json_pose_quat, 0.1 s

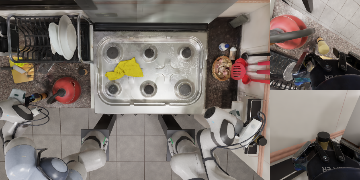R 136 -623 379, -47 -85 -22, -88 48 1, 42. L 306 663 136, 2 1 -100, -50 87 0, 72. Camera 507 18 1372, -11 0 -99, 0 -100 0
{"right": {"position": [0.136, -0.623, 0.379], "rotation": [0.540, 0.402, -0.669, 0.315], "gripper": 0.042}, "left": {"position": [0.306, 0.663, 0.136], "rotation": [0.012, -0.258, 0.966, 0.002], "gripper": 0.072}}

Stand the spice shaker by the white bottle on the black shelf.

{"right": {"position": [0.142, -0.630, 0.364], "rotation": [0.544, 0.390, -0.672, 0.317], "gripper": 0.002}, "left": {"position": [0.305, 0.660, 0.122], "rotation": [0.009, -0.257, 0.966, 0.003]}}
